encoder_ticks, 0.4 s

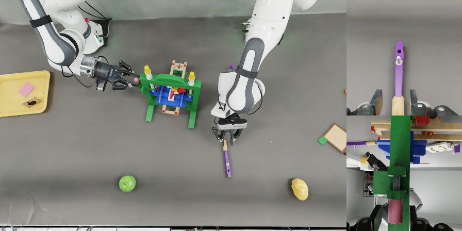R joints 16 -7 8 -152 111 123 34, 389 -154 259, 17 95 -26, -98 18 0, 36. L joints -46 35 26 -112 100 171 -131, 637 254 77, 70 6 -71, 8 -100 0, 35. Camera 827 39 1061, -32 -4 -95, 0 100 -4
2229,1974,2141,316,3316,3443,2435,36,1523,2444,2338,770,3184,3991,556,35

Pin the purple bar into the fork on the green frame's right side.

2230,1960,2142,311,3313,3445,2444,0,1524,2445,2338,772,3185,3992,556,36
